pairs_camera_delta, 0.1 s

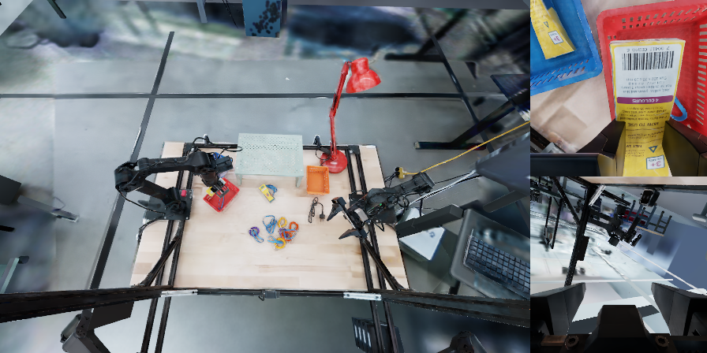R 275 202 840, -82 53 -23, 55 83 -3, 79. L -238 52 1011, -1 43 90, 72 63 -29, 22. Camera 1043, 0 -43 -90

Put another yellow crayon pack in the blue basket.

R: position x=+0 y=+0 z=+0 rotation rx=+0.0 ry=+0.1 rz=+0.0 | L: position x=-20 y=-56 z=+27 rotation rx=+0.2 ry=-2.7 rz=-5.8 grip=-21
